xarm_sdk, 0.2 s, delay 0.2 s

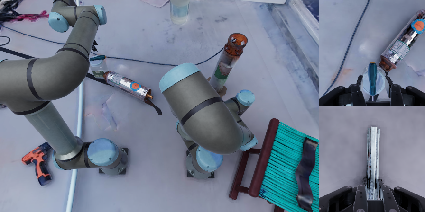R 233 -385 15, 0 -1 -100, 29 96 -1, 23. L 590 382 250, 4 -17 -98, -98 -22 0, 46. Camera -173 -19 979, 47 2 -88, 4 -100 0
right.set_servo_cartesian([233.0, -385.1, 15.4, -179.6, 0.1, 163.0])
right.set_gripper_position(224)
left.set_servo_cartesian([590.4, 382.3, 250.1, -180.0, -10.1, -77.2])
left.set_gripper_position(443)

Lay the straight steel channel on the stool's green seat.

right.set_servo_cartesian([229.8, -385.1, 112.3, -179.4, 0.2, 163.0])
right.set_gripper_position(1)
left.set_servo_cartesian([590.4, 382.3, 249.9, -180.0, -10.1, -77.2])
left.set_gripper_position(442)
